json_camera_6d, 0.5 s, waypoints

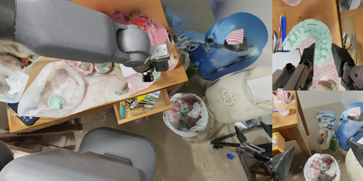R 381 116 591, -14 -65 75, 99 -16 4, 88. L 64 -58 724, 26 18 95, 10 97 -21, 27. Camera 769, 0 -21 -98
{"right": {"position": [0.381, 0.116, 0.591], "rotation": [-0.093, -0.745, -0.661, 0.986, -0.161, 0.043], "gripper": 0.088}, "left": {"position": [0.064, -0.058, 0.724], "rotation": [0.961, -0.148, -0.232, 0.100, 0.973, -0.209], "gripper": 0.027}}

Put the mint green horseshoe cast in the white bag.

{"right": {"position": [0.381, 0.116, 0.591], "rotation": [-0.093, -0.745, -0.661, 0.986, -0.161, 0.043], "gripper": 0.088}, "left": {"position": [-0.119, -0.031, 0.700], "rotation": [0.930, -0.315, -0.192, 0.276, 0.939, -0.204], "gripper": 0.000}}
